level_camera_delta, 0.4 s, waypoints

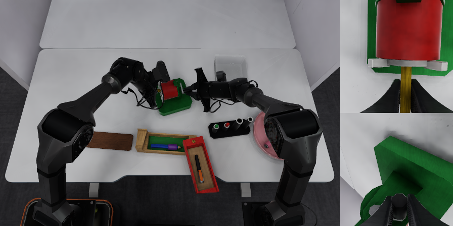R 73 795 450, -65 66 37, 24 64 -73, 15. L -63 778 434, 23 95 20, 31 12 -94, 10. Camera 876, 0 91 41, 100 0 0

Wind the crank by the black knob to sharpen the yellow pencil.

R499463502500501500485 L500500500500500500490
